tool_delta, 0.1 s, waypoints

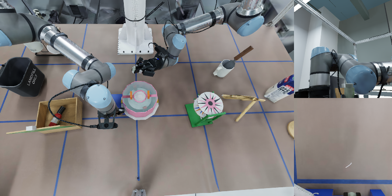R -149 749 240, -1 99 10, -100 0 -6, 16. L -33 598 429, -74 -37 -56, -60 -1 80, 16. Camera 823, 4 91 42, 100 -4 0

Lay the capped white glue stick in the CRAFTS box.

R479474403500500500484 L499500499500499501485
